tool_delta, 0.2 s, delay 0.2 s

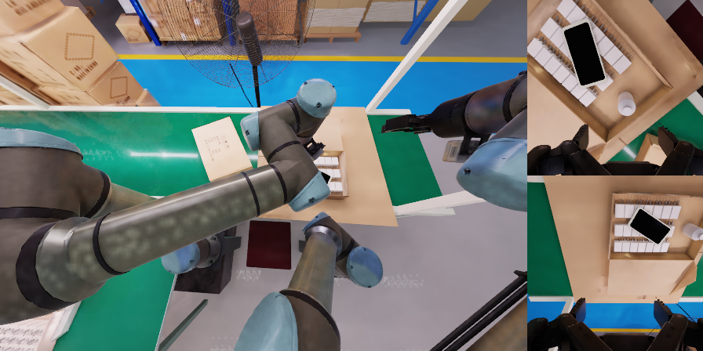R 370 354 274, 0 87 48, -100 -1 4, 87. L 82 522 291, -5 99 13, -73 5 -68, 88. Camera 776, -3 93 37, 100 4 0

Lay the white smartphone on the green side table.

L589424549494510477500
